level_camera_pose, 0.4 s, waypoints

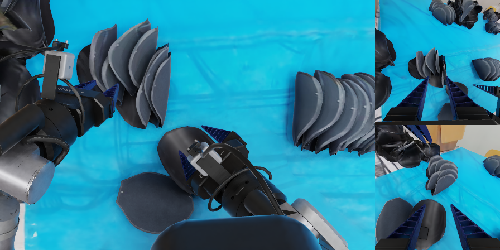R 12 1007 161, -56 53 63, 67 -15 72, 64. L -152 933 253, 37 68 64, 93 -30 -23, 46. Camera 1132, 0 98 19, 100 0 0
R503752290444553563567485572064 L462733313537568564593470477046

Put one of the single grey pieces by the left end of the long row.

R491764280438558553555484582063 L468735311544576548590461479045
